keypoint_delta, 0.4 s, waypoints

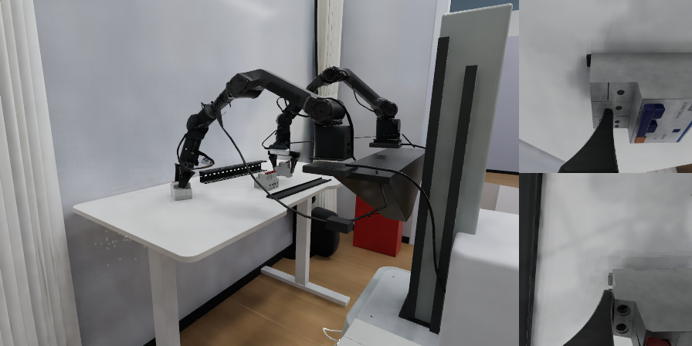R 107 261 1296, 2 100 5, -89 -1 45, 77. L -286 259 1053, -30 94 -15, 43 -1 -90, 72. Camera 314, 0 21 98, 100 0 0

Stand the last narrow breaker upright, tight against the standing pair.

R473500461465499511543501485 L500500500499500505502500496
